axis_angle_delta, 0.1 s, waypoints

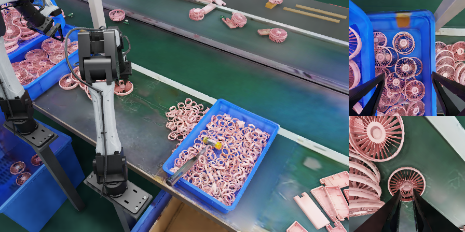R 364 82 39, 14 12 -98, 65 -76 0, 25. L 346 429 151, 40 1 -92, 4 -100 1, 97. Camera -215 -559 775, 55 36 -75, 55 -84 0

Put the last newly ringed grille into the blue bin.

right position: 0.0 0.0 -0.9; rotation: 0.08 0.22 -0.97 0.8; gripper: 1.4
left position: 0.0 0.0 0.0; rotation: -0.58 -0.77 0.25 0.5; gripper: 9.8
